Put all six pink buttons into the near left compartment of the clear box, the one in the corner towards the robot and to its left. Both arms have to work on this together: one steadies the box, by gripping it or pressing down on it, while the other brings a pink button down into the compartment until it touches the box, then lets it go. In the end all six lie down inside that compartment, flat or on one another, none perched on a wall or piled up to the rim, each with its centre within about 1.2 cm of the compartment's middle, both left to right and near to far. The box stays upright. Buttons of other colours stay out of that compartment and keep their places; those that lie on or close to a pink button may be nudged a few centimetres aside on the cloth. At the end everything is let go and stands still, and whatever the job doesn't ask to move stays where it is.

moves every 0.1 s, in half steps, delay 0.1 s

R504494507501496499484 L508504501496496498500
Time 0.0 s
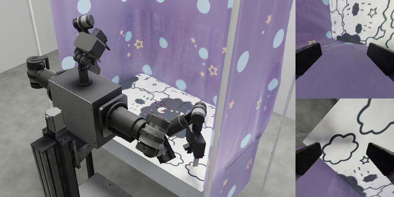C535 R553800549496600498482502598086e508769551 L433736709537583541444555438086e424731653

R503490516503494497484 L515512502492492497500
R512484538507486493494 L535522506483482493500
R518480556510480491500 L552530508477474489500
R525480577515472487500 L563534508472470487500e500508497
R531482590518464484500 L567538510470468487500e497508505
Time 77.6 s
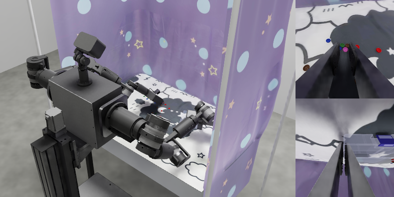C535 R578813632519582554405501532002e520773545 L521813695558570541558499419016e416729666

L501502501
L501502499
L503502497
L503504500
L500504500
L500504500
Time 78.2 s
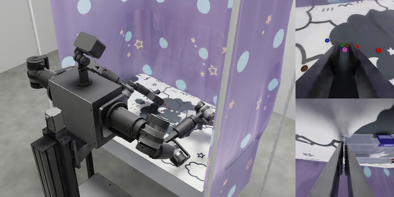C535 R578813632519582554405501532002e520773545 L522814695558570541558499419016e417729665

L503504500
L503504500
L500504500
L500504500
L500504500
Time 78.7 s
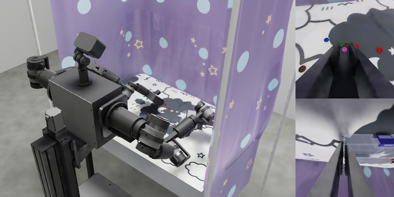C535 R578813632519582554405501532002e520773545 L522815695558570541558499419016e417730664

L501504499
L500500500
L500500500
hold
L500500500
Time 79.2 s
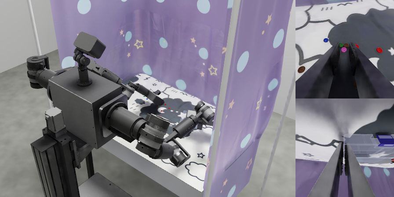C535 R578813632519582554405501532002e520773545 L522815695558570541558499419016e417730664

L499498499
hold
hold
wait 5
L503500503
L505500503
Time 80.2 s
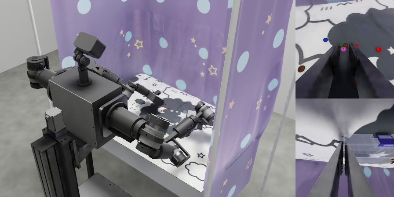C535 R578813632519582554405501532002e520773545 L522815695558570541558499419016e417730664

L507500505
L507500505
L507500505
L507500505
L504500502
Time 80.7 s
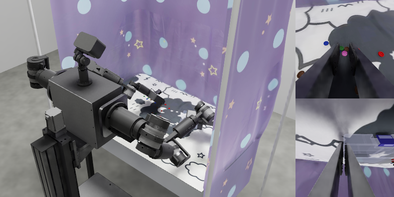C535 R578813632519582554405501532002e520773545 L524815696558570541559499419016e418731662

hold
hold
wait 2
L500502500
hold
L500504500
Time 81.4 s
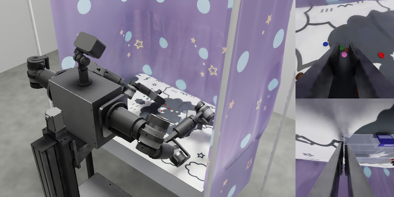C535 R578813632519582554405501532002e520773545 L524815697558570541558499419016e419731662

L500500500
L500500500
hold
hold
L500500500500500500491
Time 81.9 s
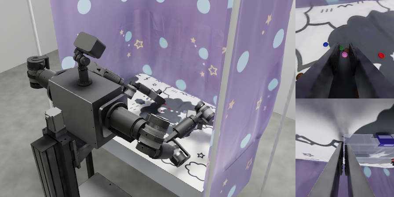C535 R578813632519582554405501532002e520773545 L524815697558570541558499419016e419731661

L500500500500500500491
hold
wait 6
L497498500500500500495
L492498499500500500506
L494492500
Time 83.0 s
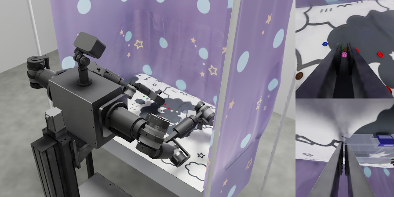C535 R578813632519582554405501532002e520773545 L524815696558570541558499419009e418731662

L499486501
L503484492501502499500
L510482484503506497500
L521478460506514495500
L531472438508520491500
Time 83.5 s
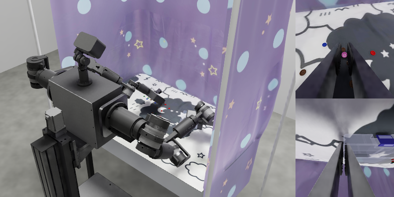C535 R578813632519582554405501532002e520773545 L525811693561569540555500417009e418729664

L539472423512524489500
L542478412513528488500
L543482409513530488500e499530490
L543486409513528488500
L543492406511528488500
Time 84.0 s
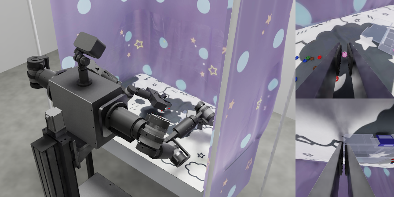C535 R578813632519582554405501532002e520773545 L535805671576557530534505406009e417731663

L543496406511528488500
L540500412512528489500
L536506417512526489500
L531510433509520492500
L522514449507516493500
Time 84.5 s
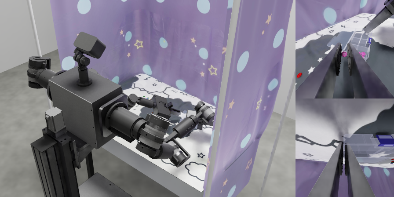C535 R578813632519582554405501532002e520773545 L546805648587546516511513401009e419741655

L514514464503510495500
L507512483501506499500
L501508492
hold
hold
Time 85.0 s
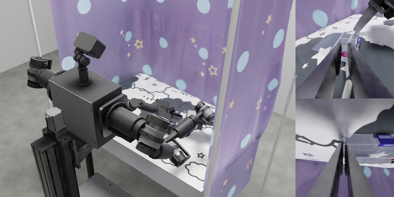C535 R578813632519582554405501532002e520773545 L549807642589544510504516401009e419747649

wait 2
L500502500
L500504500
L501506499
L501506499
hold
